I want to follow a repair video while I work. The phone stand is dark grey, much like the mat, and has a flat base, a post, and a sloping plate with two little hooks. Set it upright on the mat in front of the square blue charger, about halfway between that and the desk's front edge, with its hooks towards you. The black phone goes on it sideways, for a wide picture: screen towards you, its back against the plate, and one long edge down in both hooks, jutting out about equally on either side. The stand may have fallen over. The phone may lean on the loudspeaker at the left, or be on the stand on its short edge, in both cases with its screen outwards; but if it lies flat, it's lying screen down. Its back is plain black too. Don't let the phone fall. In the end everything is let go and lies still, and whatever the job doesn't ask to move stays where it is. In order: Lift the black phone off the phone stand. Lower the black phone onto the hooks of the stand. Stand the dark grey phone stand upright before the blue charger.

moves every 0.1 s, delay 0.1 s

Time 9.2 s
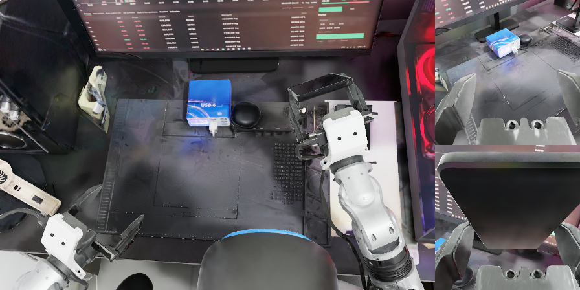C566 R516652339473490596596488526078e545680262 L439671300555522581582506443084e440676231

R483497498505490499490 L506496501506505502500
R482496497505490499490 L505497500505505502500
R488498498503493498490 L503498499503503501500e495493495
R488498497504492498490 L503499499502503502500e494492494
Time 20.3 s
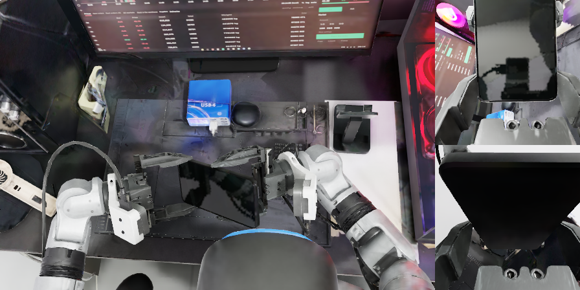C566 R477660298409471469497431572083e540673278 L469666305595520522502569427077e422661253

R515504505
R511505509501502498500
R508506513500504495500
R506508516500506493500
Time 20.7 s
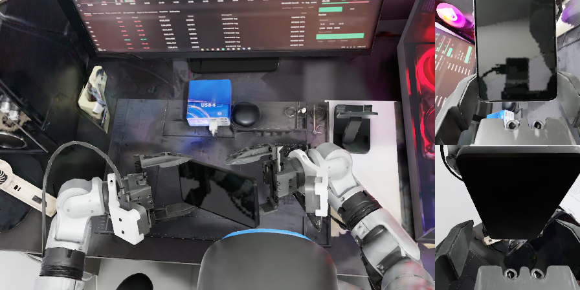C566 R481662300409472469496431573083e542673278 L469666305596520522502569428077e422661253

R504507512500505495500
R497506512500505494500 L497502498502498501490
R493506513500505493500e503494507 L494505496504497503490
R490507514500506491500 L491507494506495505490
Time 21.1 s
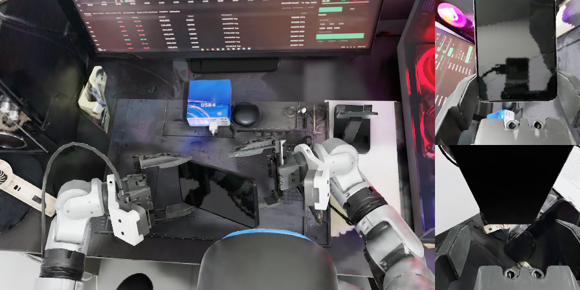C566 R482664304406478474496432573083e543672279 L469667305595520523503569428077e422661252

R490510513499506491500 L491508495507495505490
R491508510499505492500 L493506496506496504490
R492507511500505492500 L493506496506496504490
R492507512500505491500 L492508495506495505490
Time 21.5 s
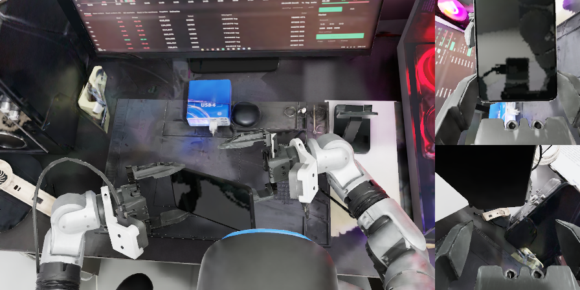C566 R478666308403487481494433574083e543670281 L466669303593523530503574433077e422661247

R492508514500506491500 L491509494507494506490
R492508514500507490500 L491509494507494506490
R494506511501505493500 L493506496505496505490
R495506511501505492500 L493507496505496504490
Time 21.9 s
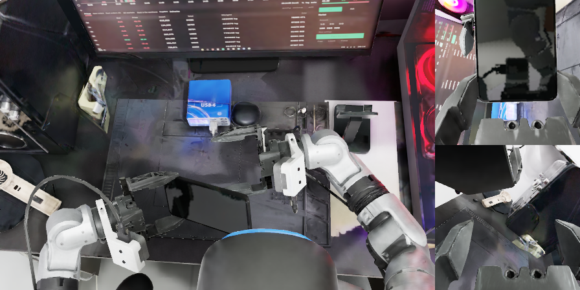C566 R476669312401497487492435576083e543669282 L463671301589525537503579438077e423662242

R495507513500506492500 L492508495506495505490
R494509515500507490500 L490511493506494506490
R495508515500507491500 L490510493506494506490
R496509515500507490500 L490510493506494506490
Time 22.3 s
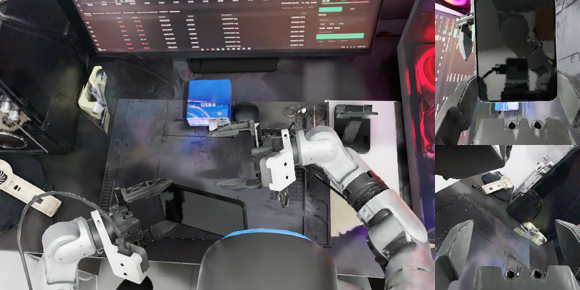C566 R473672316400507493491436577083e544668284 L460674299585527544503583444077e425664238

R497509516500508490500 L490511493507494506490
R497509516500508489500 L489511492507493507490
R498507515501507490500 L490511493506494506490
R499507515500507490494 L493508496502496504490
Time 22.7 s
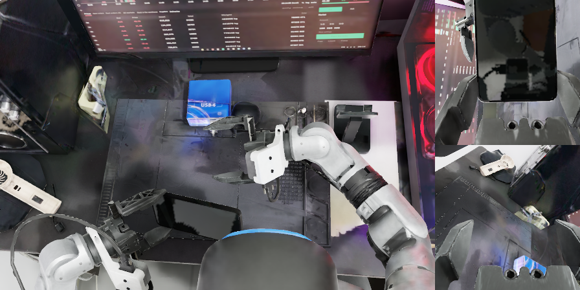C566 R472676321402519501489439578083e543666285 L457676297580528553501588452077e429666234

R500508516500508490494 L497505498
R501509517500508489495 L498504499
R501507515501507491500 L499504499
R502506515501507491495 L499504498
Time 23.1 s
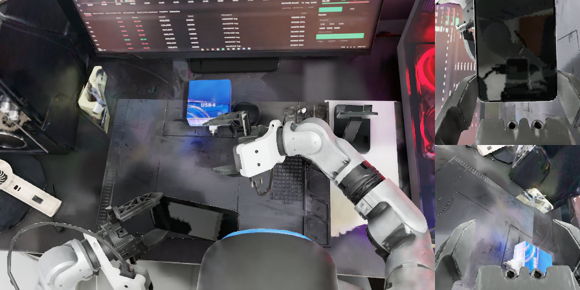C566 R472679325405530508488441580078e543665286 L456677297578529555500589454077e430667233

R503507516501508490500 L499504498
R503507517501508488500 L500503499
R503505514501507491500 L500502500
R504505513501507491500
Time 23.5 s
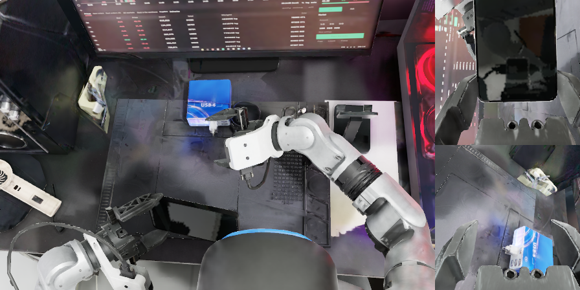C566 R472683329411542515487443581074e542663288 L456677296578529555499589454077e430667232

R505505514500508491500
R506506516500509488500
R505503512501506492500
R506503511501506491492
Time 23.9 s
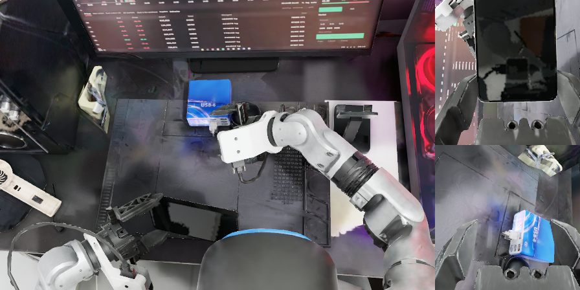C566 R474686333418552522487446583074e541661289 L456677296578529555500588453077e430667232

R508504512501507490492
R510505515501509488495
R511506515500509488495
R512505514500509487500
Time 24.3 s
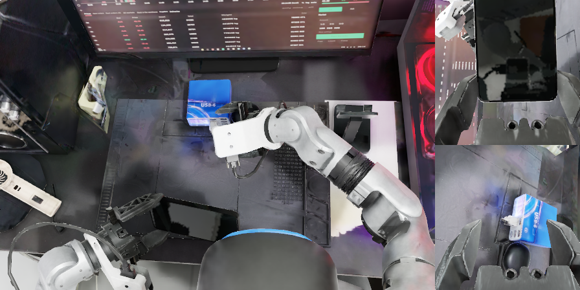C566 R476688336426562527487448585066e540659291 L456677296578529555500588453077e430667232

R513505514500509487500
R516505514500510487500
R516505514501510487500
R517504514501510487500
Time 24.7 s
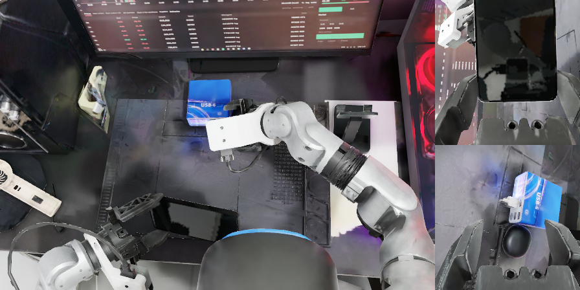C566 R480691340439573532488451586063e538657292 L456677296578529555500588453077e430667232

R518503512501510487492
R520502512500510487492
R520501511500510487495
R514499509501507491500
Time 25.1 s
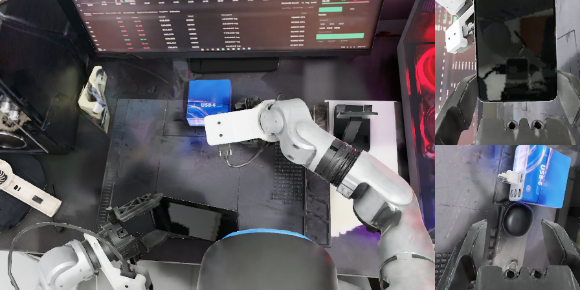C566 R486693342455581537489454588056e537654294 L456677296578529555500588453077e430667232

R515498508501507491500
R516497508501507490500
R519497509501509487500
R515498508501507491500
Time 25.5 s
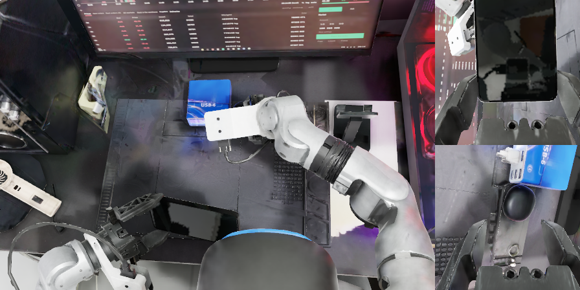C566 R490693344467586539491456589055e535652295 L456677296578529555500588453077e430667232

R517497507501507491492
R518496507502508490492
R521495508502509488495
R517495507502507490500
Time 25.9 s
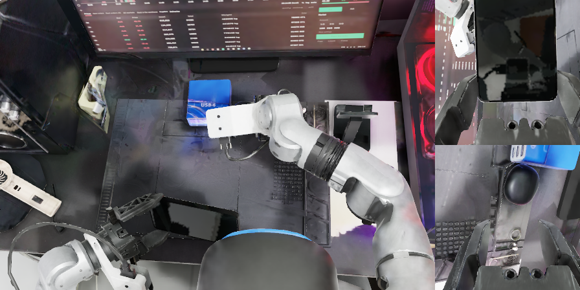C566 R495694344480590540492458591048e533650296 L456677296578529555500588453077e430667232

R518494506501507491500
R518494505501508490500
R521493506502509488500
R518493506502507490500
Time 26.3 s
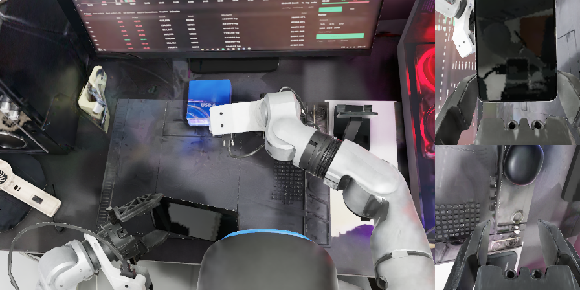C566 R500694344493592539494460592048e532648296 L456677296578529555500588453077e430667232

R519492505502507490492
R519491504502507490492
R521490504502508489495
R519491503502508490500
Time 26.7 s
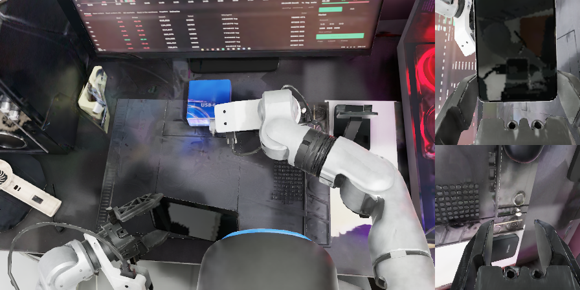C566 R505692344506592539496461592041e530646297 L456677296578529555500588453077e430667232

R519490503502508490500
R519489502502508489500
R520488502502508489500
R519489502502507489500
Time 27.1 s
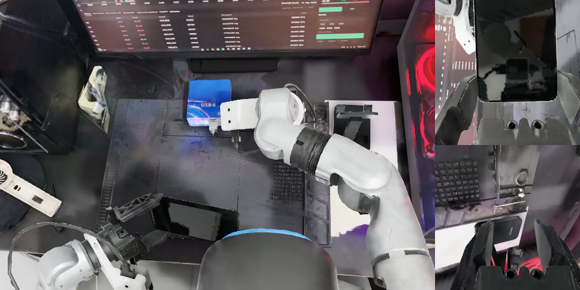C566 R510691343520591537499463593041e528644297 L456677296578529555500588453077e430667232

R518489502502507490500
R517489502502507491500
R516488502502506492500
R515489503503506493500
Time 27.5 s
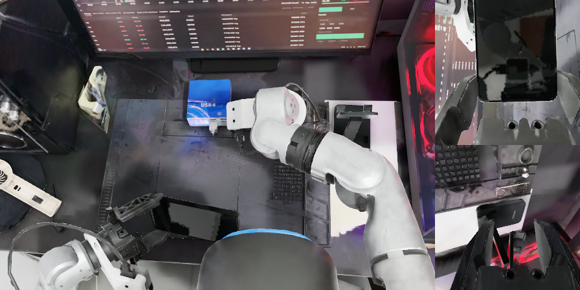C566 R515689342531589534501464593041e527642297 L456677296578529555500588453077e430667232

R513489503503505493500
R513489504503505493500
R510490504503504495500
R510490504503503495500e497489501
